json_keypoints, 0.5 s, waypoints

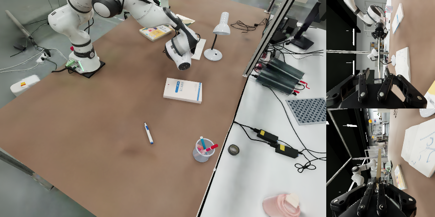R 457 -105 212, -49 87 0, 0 0 -100, 12. L 254 38 218, 99 -9 -7, -7 -4 -100, 61. Camera 861 -1163 862, -24 54 -80, 88 47 6
{"right": {"points": [516.7, -209.2, 211.5, 457.4, -104.9, 227.4, 457.3, -104.9, 195.8]}, "left": {"points": [134.9, 48.8, 226.8, 251.1, 36.1, 178.1, 257.1, 39.7, 258.9]}}

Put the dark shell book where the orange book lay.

{"right": {"points": [515.3, -209.3, 215.6, 456.0, -104.9, 225.8, 455.9, -105.0, 205.5]}, "left": {"points": [186.6, 32.3, 212.7, 305.2, 14.4, 171.6, 305.4, 14.4, 253.2]}}
